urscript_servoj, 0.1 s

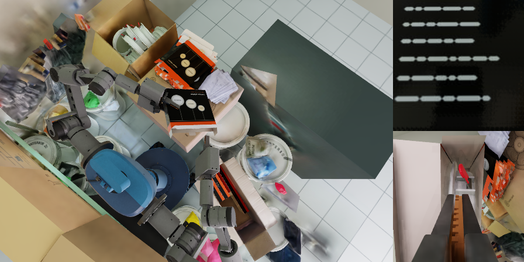R joints 54 32 -107 109 54 133, 371 -164 287, 73 62 -30, -42 7 -90, 0. L joints -45 54 -93 -146 34 80, 373 11 295, 26 -95 -19, -45 5 -89, 41. Camera 224 -233 1113, 17 14 -98, 67 -74 1
servoj([0.9414, 0.5522, -1.8726, 1.8989, 0.9373, 2.3169]) # right
rq_move(255) # right
servoj([-0.7797, 0.9411, -1.6299, -2.5509, 0.6021, 1.4037]) # left
rq_move(103) # left

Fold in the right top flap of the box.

servoj([0.8813, 0.4687, -1.8823, 1.9250, 0.9221, 2.2177]) # right
servoj([-0.7857, 0.9447, -1.6281, -2.5494, 0.6014, 1.4016]) # left
rq_move(151) # left
